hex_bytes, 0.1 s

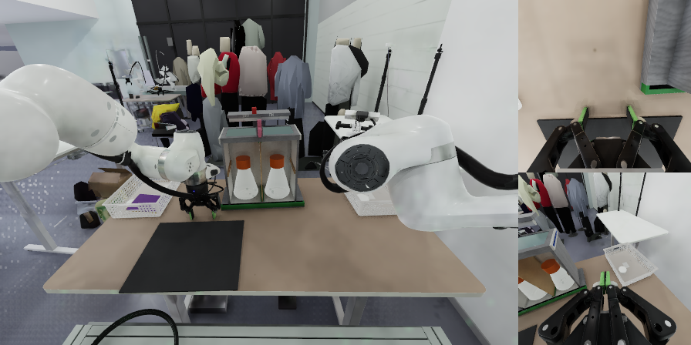R 243 267 578, 30 34 89, 95 0 -32, 0. L -237 541 660, 0 100 1, 100 0 -1, 76. Camera 547, -2 47 88, 100 4 0

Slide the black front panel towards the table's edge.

800800800800800800FF18048017AF800800800124
